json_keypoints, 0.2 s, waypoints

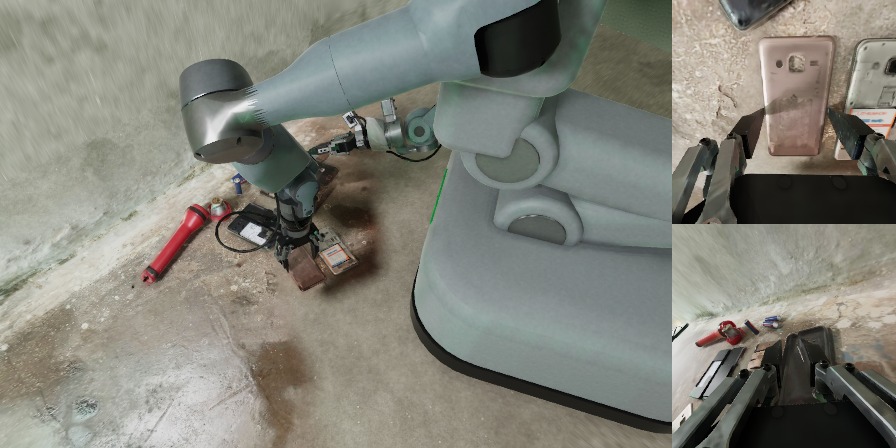R 392 -184 68, 91 25 -33, 9 -89 -44, 21. L 309 124 10, 0 0 -100, -64 -77 0, 68. Camera 3 780 1019, 20 -61 -77, -95 -32 0
{"right": {"points": [282.3, -214.0, 107.7, 389.8, -165.5, 77.5, 393.4, -202.5, 59.1]}, "left": {"points": [309.1, 123.8, 129.7, 280.8, 89.6, 9.8, 337.1, 157.9, 9.7]}}

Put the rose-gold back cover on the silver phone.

{"right": {"points": [281.8, -214.9, 108.3, 389.2, -165.8, 78.1, 392.9, -203.4, 59.6]}, "left": {"points": [309.8, 124.5, 137.7, 293.6, 105.5, 17.9, 324.4, 142.0, 17.5]}}
